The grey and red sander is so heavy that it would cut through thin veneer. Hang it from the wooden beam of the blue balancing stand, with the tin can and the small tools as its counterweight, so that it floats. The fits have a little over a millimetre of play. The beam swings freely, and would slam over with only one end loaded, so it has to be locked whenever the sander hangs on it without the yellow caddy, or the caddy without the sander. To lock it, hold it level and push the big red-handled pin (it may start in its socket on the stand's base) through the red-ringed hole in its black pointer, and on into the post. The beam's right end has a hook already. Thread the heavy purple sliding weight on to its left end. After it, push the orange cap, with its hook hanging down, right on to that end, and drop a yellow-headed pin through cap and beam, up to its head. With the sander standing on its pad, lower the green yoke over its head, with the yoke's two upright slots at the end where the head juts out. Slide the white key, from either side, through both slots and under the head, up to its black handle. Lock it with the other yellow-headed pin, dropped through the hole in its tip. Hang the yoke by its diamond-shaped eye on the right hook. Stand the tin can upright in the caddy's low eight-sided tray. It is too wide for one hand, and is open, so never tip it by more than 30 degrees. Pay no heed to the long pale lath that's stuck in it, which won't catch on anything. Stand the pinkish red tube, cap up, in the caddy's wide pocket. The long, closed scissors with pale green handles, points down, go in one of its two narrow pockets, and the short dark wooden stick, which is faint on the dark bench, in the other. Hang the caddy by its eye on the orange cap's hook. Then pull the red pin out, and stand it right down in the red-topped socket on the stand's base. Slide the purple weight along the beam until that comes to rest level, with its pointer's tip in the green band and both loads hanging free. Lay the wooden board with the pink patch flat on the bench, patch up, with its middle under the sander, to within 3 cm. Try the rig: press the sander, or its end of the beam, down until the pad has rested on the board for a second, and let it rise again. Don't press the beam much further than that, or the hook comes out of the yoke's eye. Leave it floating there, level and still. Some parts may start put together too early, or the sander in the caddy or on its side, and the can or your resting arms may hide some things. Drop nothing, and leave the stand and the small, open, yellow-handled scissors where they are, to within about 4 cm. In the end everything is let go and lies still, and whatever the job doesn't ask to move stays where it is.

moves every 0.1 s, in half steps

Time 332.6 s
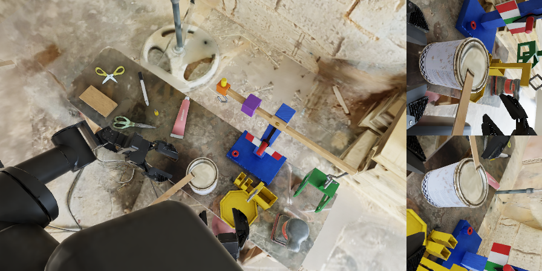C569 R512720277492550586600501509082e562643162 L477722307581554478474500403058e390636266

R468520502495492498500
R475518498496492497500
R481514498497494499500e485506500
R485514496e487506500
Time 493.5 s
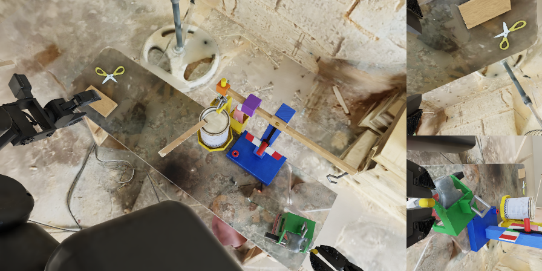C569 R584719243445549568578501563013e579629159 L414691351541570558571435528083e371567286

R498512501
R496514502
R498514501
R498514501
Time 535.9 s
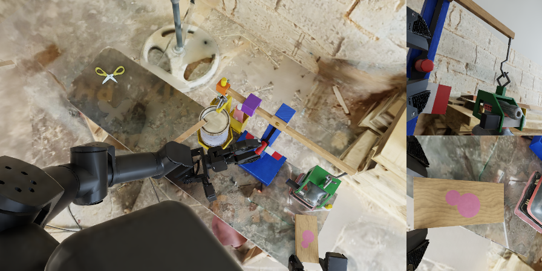C569 R587747238505586551599500489072e589618161 L547700317596480521523596486043e437647282

hold
hold
L500502500501500502460
L500502500500500500460
L497500499500500500466
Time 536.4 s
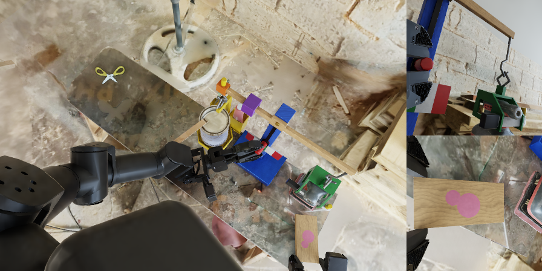C569 R587747238505586551599500489072e589618161 L547700317596480520523596486019e437647282

L498502501500500500482
L498502501500500500482
L498502501500500500482
L490500489
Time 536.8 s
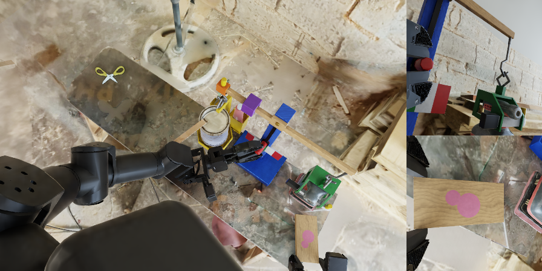C569 R587747238505586551599500489072e589618161 L547700317596480520523596486019e436647281

L481500478
L475502470
L474502468
L474502468
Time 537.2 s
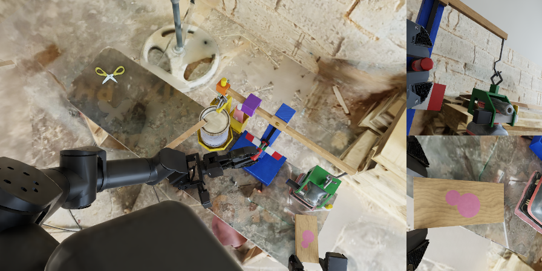C569 R587747238505586551599500489072e589618161 L543700312596480520523596486019e430648279

L473502466
L476502472495498503490
L478502477488496503490
L482498489479492503490
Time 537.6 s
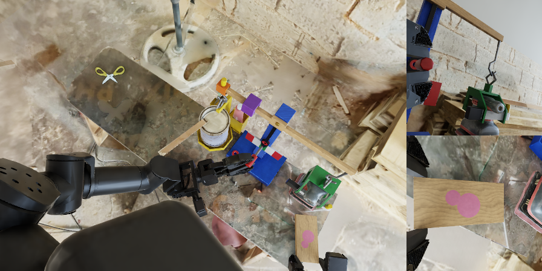C569 R587747238505586551599500489072e589618161 L539700307596482522522596482019e423648277

L482498495471488505490
L481498498467484505490
L481498498465484505490
L483498497462484504490
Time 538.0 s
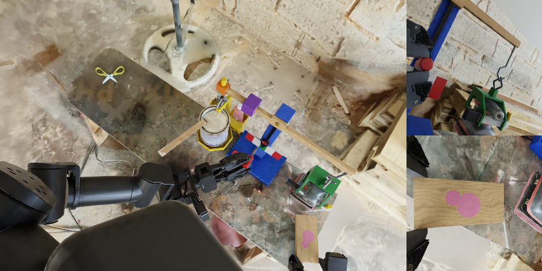C569 R587747238505586551599500489072e589618161 L536700307593494537522589460019e413648271

L481496498464484504490
L480496496465486505490
L481496498463486506490
L482496500465484505490
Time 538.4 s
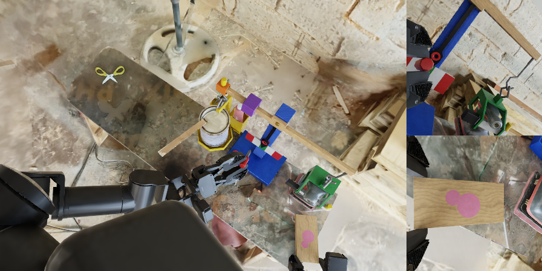C569 R587747238505586551599500489072e589618161 L533699307588509546523577441019e406646265

L483496497465484505490
L483496497465484505490
L483494497464484504490
L484496499464484504490
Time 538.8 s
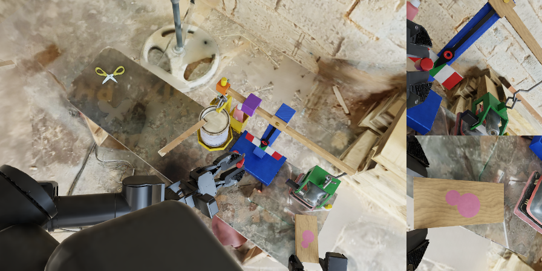C569 R587747238505586551599500489072e589618161 L530700306582525552528561426019e402645260

L485498500464484504490
L489500505466480503490
L493504510470476501490
L498510514473472499490
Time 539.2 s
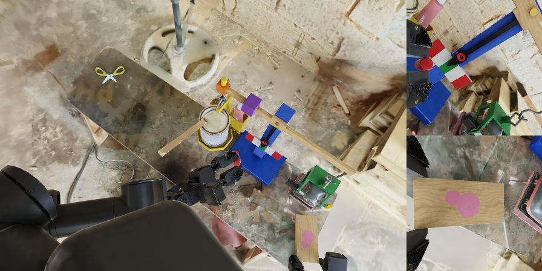C569 R587747238505586551599500489072e589618161 L528701308573539556539543419019e403646254

L500516520475470498490
L502518523475468498490
L504518527475468498490
L505516529477468498490
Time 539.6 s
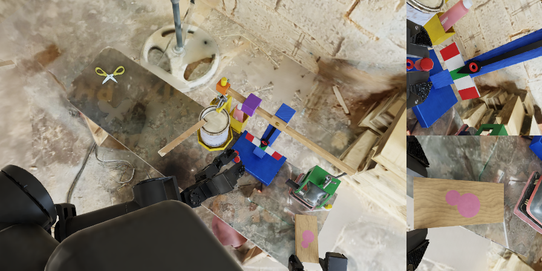C569 R587747238505586551599500489072e589618161 L529706312560550563557528423019e412650247

L504516531477468498490
L504520527478468499490e554514497
L503520530478466499490e553512509
L505520529478468499490
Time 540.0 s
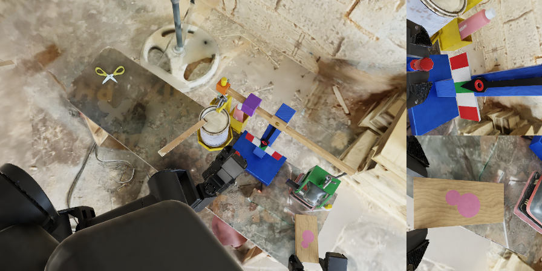C569 R587747238505586551599500489072e589618161 L529710317545561566574516435019e424653245

L506518528477468498490
L504518527479470497490e553506510
L503516525481472498490e540504525
L502512523487480500490
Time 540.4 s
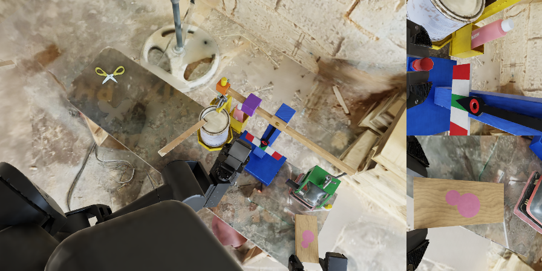C569 R587747238505586551599500489072e589618161 L529714321533570564586506449019e434654246

L504508518488484499490
L500508513491486500490
L500508513493488499490e506502532
L501508511493490499490e501502539
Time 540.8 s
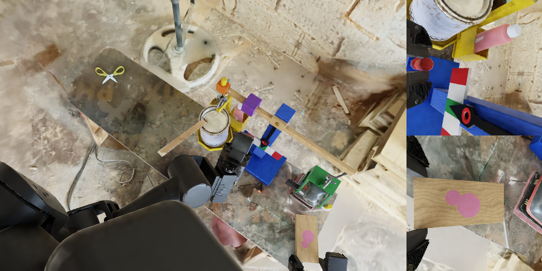C569 R587747238505586551599500489072e589618161 L530716323527574561591502458019e438654248

L500506513494492501490
L502504510494492501490
L500504509494490501490e506500526
L499504507496492500490e494500534
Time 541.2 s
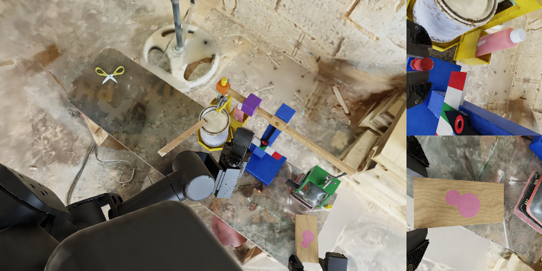C569 R587747238505586551599500489072e589618161 L530718325523577559593500464019e440654252

L499500507
hold
hold
hold
hold
